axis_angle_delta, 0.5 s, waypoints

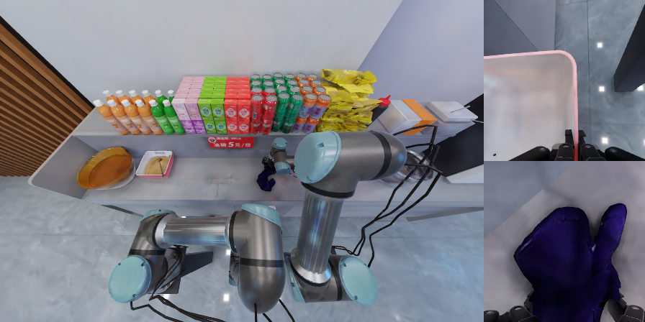R 555 -198 7, 0 0 -100, -64 -77 0, 78. L 173 -143 -172, 22 -25 -94, -97 0 -22, 6. Camera 82 4 877, 54 0 -84, 0 -100 0

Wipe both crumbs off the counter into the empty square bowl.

right position: -0.4 -0.3 0.1; rotation: -0.08 -0.99 -0.15 0.1; gripper: 7.8
left position: 0.0 -0.2 0.1; rotation: -0.83 0.52 0.20 0.2; gripper: 0.0
